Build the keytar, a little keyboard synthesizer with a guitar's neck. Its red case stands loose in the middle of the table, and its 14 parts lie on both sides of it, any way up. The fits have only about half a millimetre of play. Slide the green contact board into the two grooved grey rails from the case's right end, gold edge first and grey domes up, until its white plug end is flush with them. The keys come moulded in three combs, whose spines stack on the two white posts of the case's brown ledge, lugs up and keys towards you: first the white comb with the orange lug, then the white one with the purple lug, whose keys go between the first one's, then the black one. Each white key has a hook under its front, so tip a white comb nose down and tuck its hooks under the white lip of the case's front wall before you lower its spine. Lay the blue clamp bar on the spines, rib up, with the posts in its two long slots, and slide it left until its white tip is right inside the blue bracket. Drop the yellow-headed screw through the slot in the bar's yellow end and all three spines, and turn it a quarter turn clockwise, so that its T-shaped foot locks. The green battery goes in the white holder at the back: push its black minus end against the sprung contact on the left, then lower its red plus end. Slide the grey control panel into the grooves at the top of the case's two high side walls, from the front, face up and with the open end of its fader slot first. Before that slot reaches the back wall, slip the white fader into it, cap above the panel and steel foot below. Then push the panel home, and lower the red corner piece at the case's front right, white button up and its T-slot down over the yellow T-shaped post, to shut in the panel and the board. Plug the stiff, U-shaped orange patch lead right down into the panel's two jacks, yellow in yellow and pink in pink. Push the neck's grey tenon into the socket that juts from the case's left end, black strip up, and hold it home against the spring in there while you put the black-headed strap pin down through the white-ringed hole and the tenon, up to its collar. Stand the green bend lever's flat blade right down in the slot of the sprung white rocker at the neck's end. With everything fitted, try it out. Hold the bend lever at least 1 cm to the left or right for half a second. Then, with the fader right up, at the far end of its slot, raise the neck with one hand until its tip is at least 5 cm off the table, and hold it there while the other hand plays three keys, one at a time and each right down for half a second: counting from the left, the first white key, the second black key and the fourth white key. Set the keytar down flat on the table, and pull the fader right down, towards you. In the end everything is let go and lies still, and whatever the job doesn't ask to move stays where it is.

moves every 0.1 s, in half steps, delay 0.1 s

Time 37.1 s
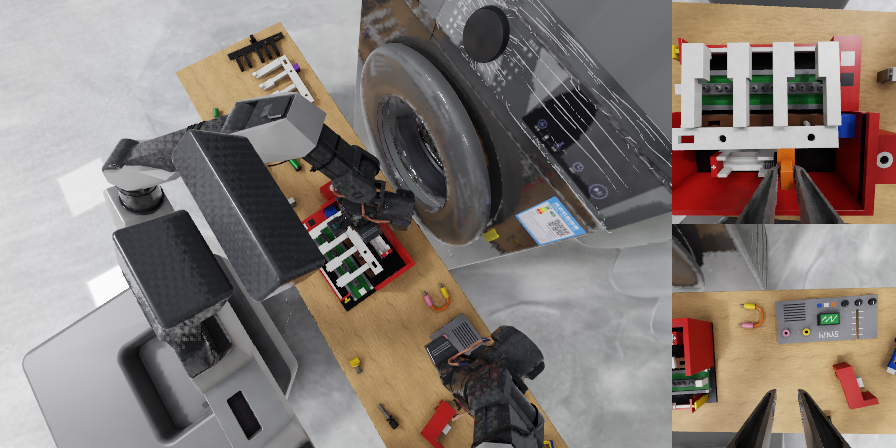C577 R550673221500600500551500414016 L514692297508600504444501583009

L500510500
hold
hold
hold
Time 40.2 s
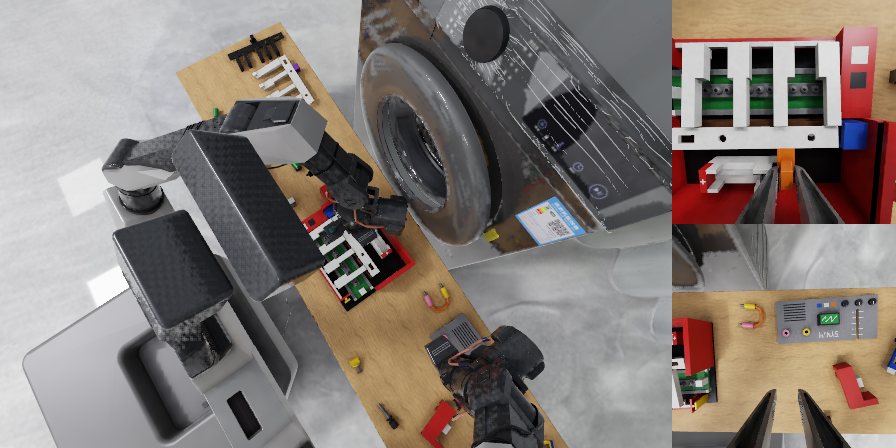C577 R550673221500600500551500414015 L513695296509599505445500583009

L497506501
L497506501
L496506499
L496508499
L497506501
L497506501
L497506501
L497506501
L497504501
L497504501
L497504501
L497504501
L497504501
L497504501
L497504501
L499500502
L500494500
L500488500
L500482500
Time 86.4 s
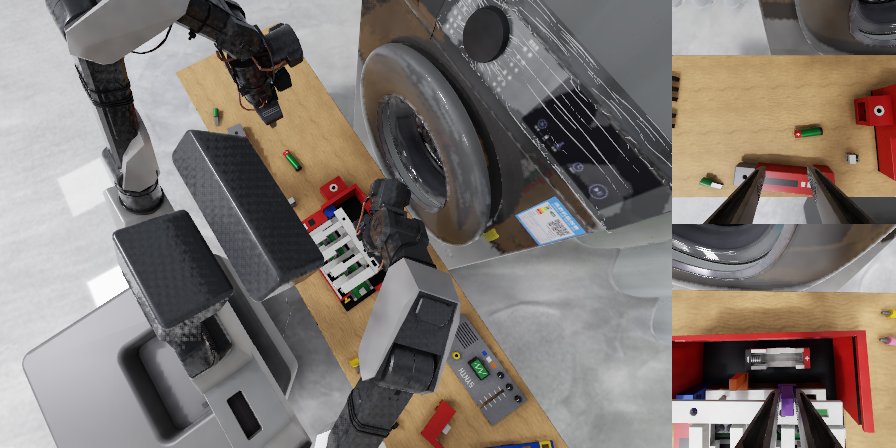C577 R521690281505600505556501417009 L460672353501600501551500414033

R498516496
R499516497
R498518499
R498520499
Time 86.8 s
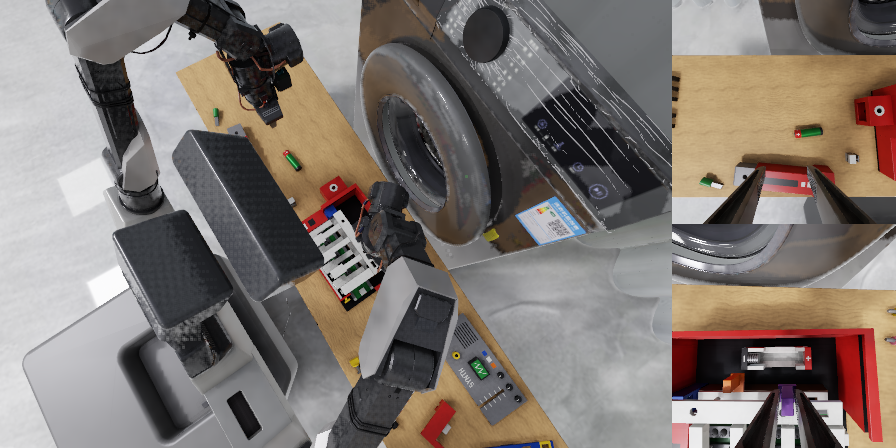C577 R521693281505600505556501417009 L460672353501600501551500414033

R498514499
R498508496
R498504499
hold
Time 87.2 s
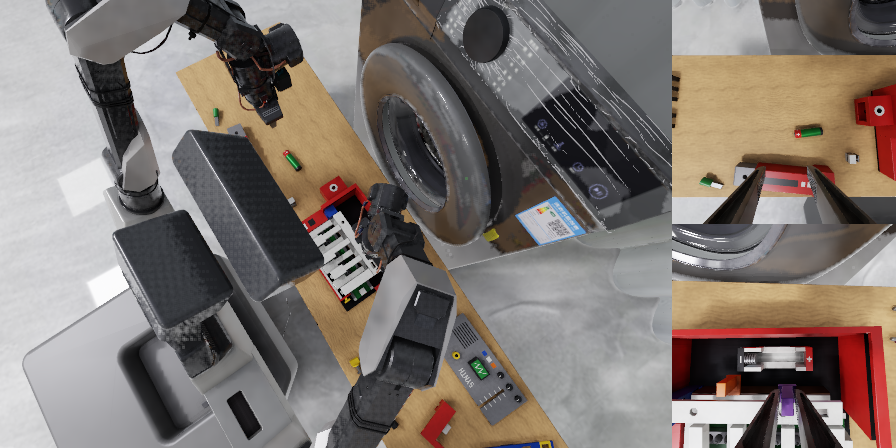C577 R521694280505600504556500417009 L460672353501600501551500414033

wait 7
R497502501502500497492
R494502501504500493492
R492500497507500490492
R491494499508500488492
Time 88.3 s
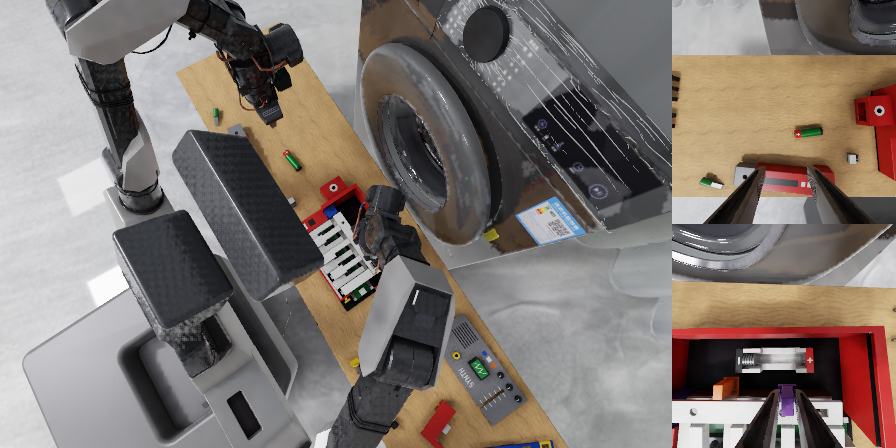C577 R521696280510599506556500417009 L460672353501600501551500414033

R494492498508500488492
R494494498510498488492
R492496495506498494492
R488496492
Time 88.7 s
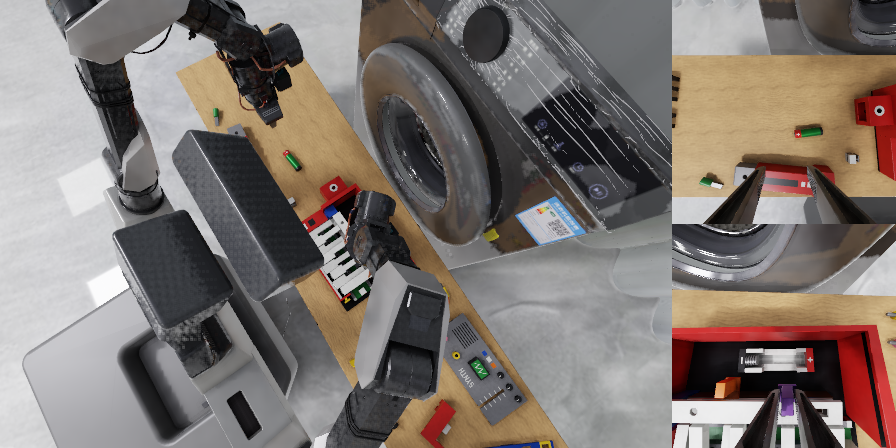C577 R520695279517598511557499418009 L460672353501600501551500414033

R495500497498500503492
R497504501497500505492
R500508500497502505492
R503508499497502505492
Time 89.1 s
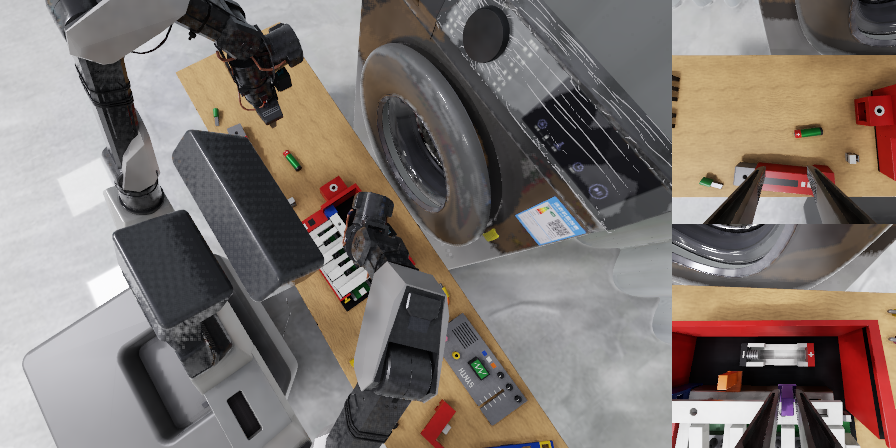C577 R519695280515598511557500418009 L460672353501600501551500414033

R501508498496502507492
R500506500496500507492
R500506500494500506492
R502506501497500505492
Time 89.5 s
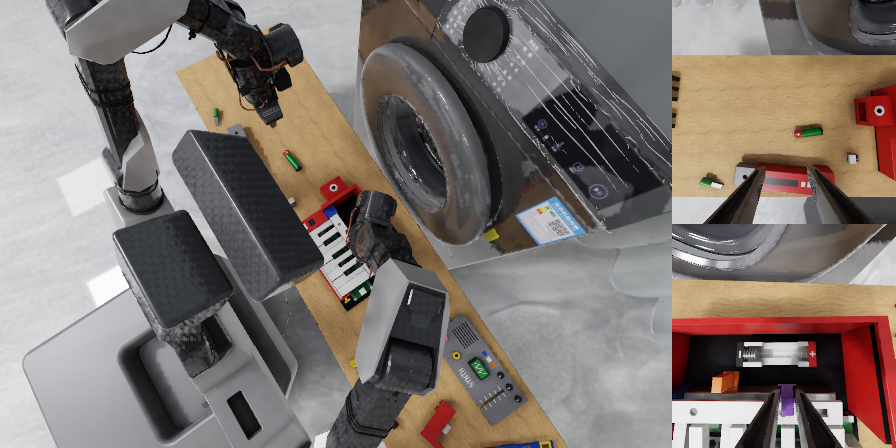C577 R519697279511599508557500418009 L460672353501600501551500414033

R502508501497502505492
R501510498496502507492
R500506500
hold
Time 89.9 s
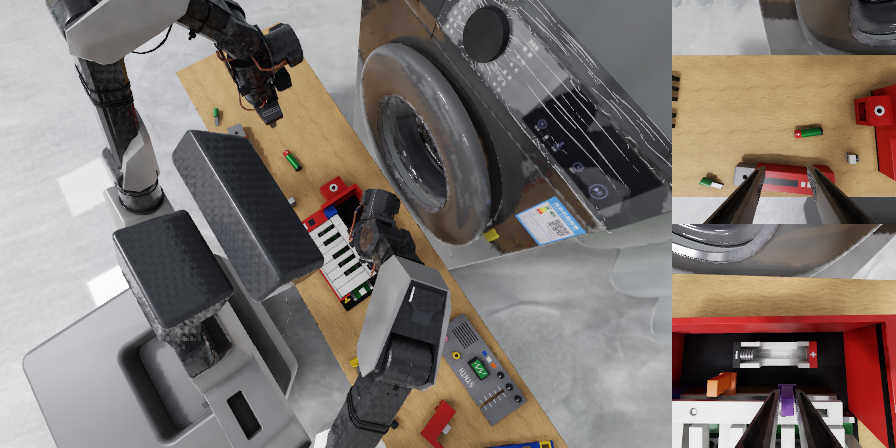C577 R519698279508600505556500417009 L460672353501600501551500414033

hold
hold
hold
R500502500498500503492
R500506500494500506492
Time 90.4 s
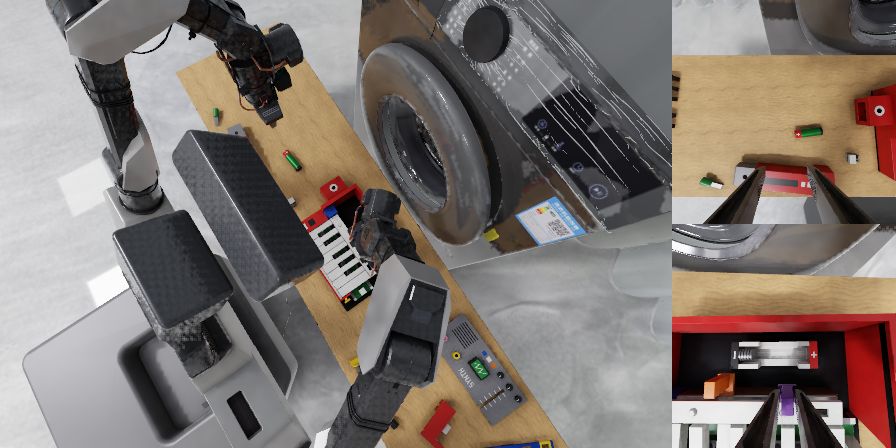C577 R519698279507600504556500417009 L460672353501600501551500414033

R500508500494500506492
R500510500496500507492
R500508500496500507492
R502508501497500505492
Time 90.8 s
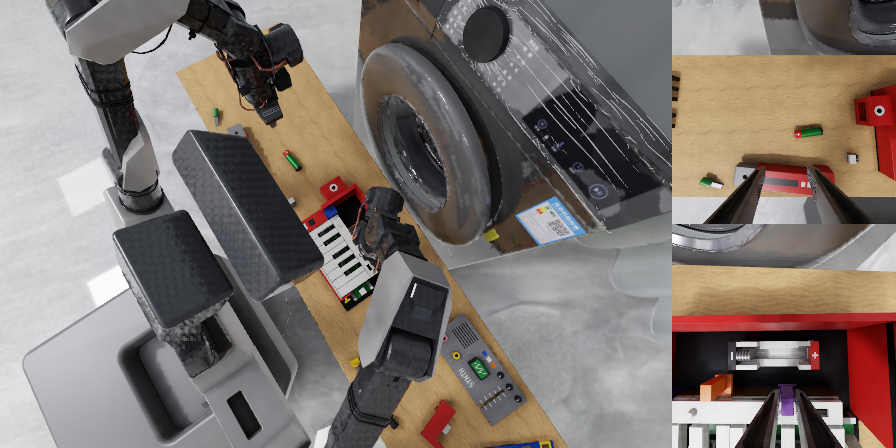C577 R519699279502600501556500417009 L460672353501600501551500414033

R502506501
hold
hold
hold
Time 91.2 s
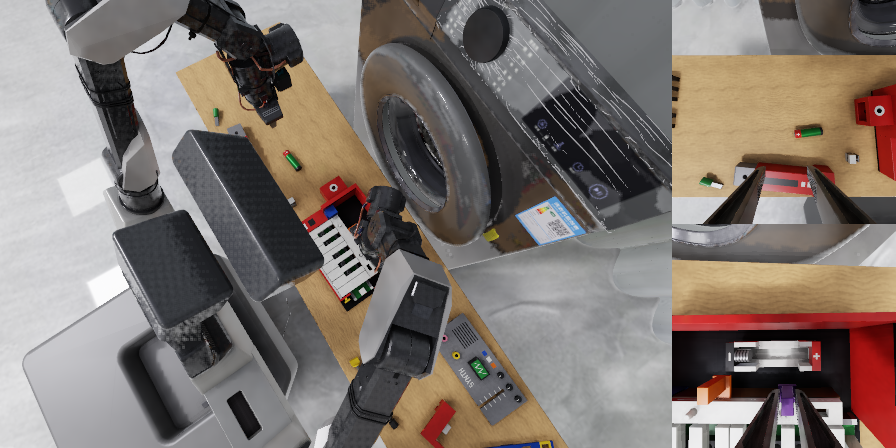C577 R519700279501600500556500417009 L460672353501600501551500414033

R501502498500500500514
R501502498500500500513
R501502498500500500510
hold
hold
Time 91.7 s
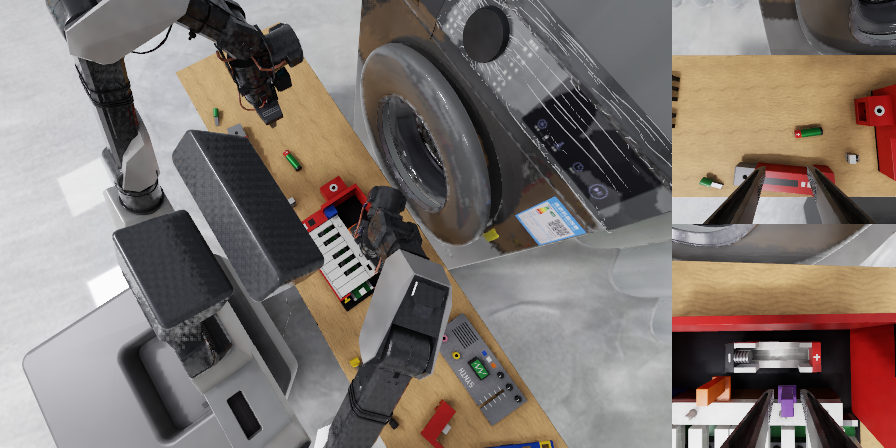C577 R519700279501600500556500417021 L460672353501600501551500414033

hold
R500494500
R499488502
R499480502
R499472502
R498452503
R498438503
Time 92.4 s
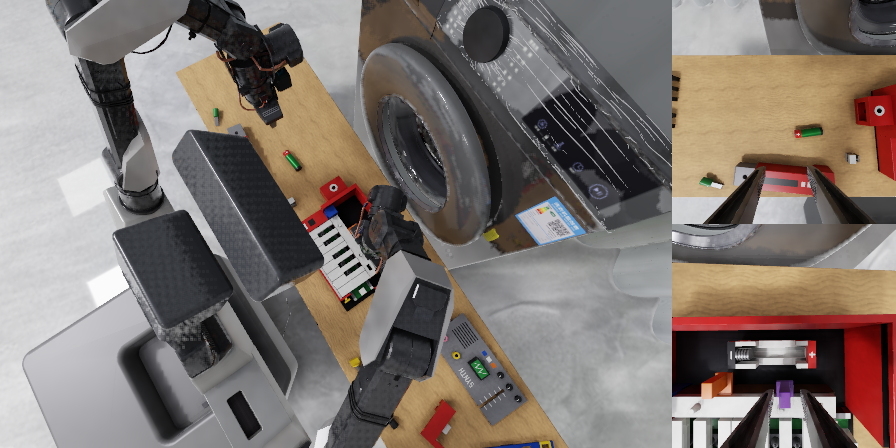C577 R519697279501600499556499417021 L460672353501600501551500414033

R500454507
R501478506
R499496502
hold
